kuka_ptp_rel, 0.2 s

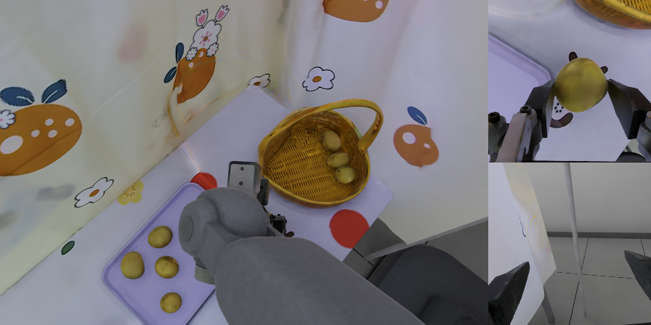R joints -97 63 72 133 39 -35 -25, 424 -335 203, 93 26 -28, 26 -96 -1, 88. L joints -71 -64 140 -82 -100 20 48, 523 253 117, 2 -32 -95, -80 -58 18, 47. Camera 449 386 753, 28 -29 -91, -72 -69 -1

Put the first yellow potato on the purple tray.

L: PTP_REL {A1 1.90, A2 1.50, A3 1.36, A4 3.51, A5 2.10, A6 -2.10, A7 2.53}
L: GRIP(28.9)
